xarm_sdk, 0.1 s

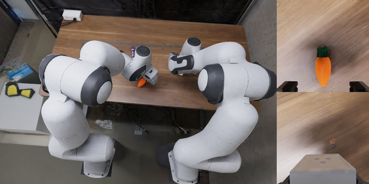R 538 -230 80, -1 -1 -100, -44 -90 2, 52. L 451 24 104, 2 -1 -100, -58 -81 0, 66. Camera -21 23 1046, 36 2 -93, 7 -100 1
right.set_servo_cartesian([538.3, -229.8, 79.7, 179.1, -0.1, -25.8])
right.set_gripper_position(566)
left.set_servo_cartesian([451.5, 24.4, 103.7, 179.9, -1.3, -35.8])
left.set_gripper_position(716)

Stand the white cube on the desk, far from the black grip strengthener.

right.set_servo_cartesian([529.4, -232.1, 85.0, 179.8, 0.0, -25.4])
right.set_gripper_position(124)
left.set_servo_cartesian([457.2, 21.2, 95.7, 180.3, -0.3, -36.3])
left.set_gripper_position(714)
